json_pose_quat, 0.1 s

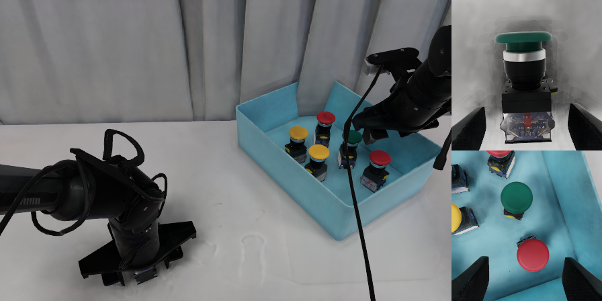R 520 -287 143, 41 6 -91, 23 -97 4, 57. L 345 113 21, 17 7 -98, 40 -92 0, 65. Camera -4 -12 576, 75 -1 -67, -2 -100 -1
{"right": {"position": [0.520, -0.287, 0.143], "rotation": [0.006, -0.970, -0.116, -0.214], "gripper": 0.057}, "left": {"position": [0.345, 0.113, 0.021], "rotation": [0.017, -0.975, -0.204, -0.091], "gripper": 0.065}}

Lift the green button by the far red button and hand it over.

{"right": {"position": [0.518, -0.277, 0.156], "rotation": [0.007, -0.967, -0.125, -0.223], "gripper": 0.058}, "left": {"position": [0.350, 0.113, 0.022], "rotation": [0.017, -0.972, -0.214, -0.092], "gripper": 0.066}}
